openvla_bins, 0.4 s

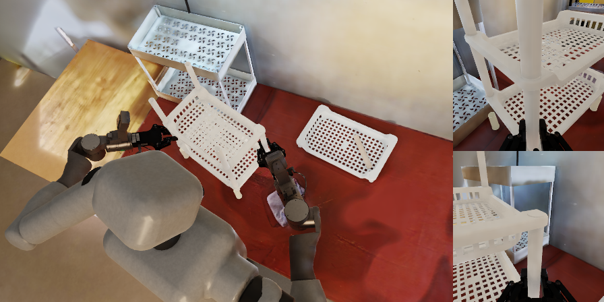R 118 -23 1204, -32 -77 56, 92 -39 -2, 17. L -174 -52 1285, 98 -13 13, 18 87 -47, 17. Camera 1240, -20 -43 -88

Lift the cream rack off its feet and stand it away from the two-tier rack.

143 134 119 128 129 132 0 144 130 121 128 130 131 0
